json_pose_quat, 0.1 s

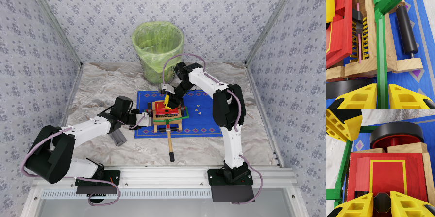R 340 -18 112, -29 61 -74, 95 7 -31, 17. L 263 81 86, 27 -69 -67, -91 4 -41, 11. Camera -112 -2 853, 50 0 -87, 0 -100 -1
{"right": {"position": [0.340, -0.018, 0.112], "rotation": [0.345, -0.671, -0.646, -0.117], "gripper": 0.017}, "left": {"position": [0.263, 0.081, 0.086], "rotation": [0.124, 0.575, -0.710, 0.388], "gripper": 0.011}}

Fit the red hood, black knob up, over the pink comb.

{"right": {"position": [0.340, -0.019, 0.112], "gripper": 0.000}, "left": {"gripper": 0.000}}
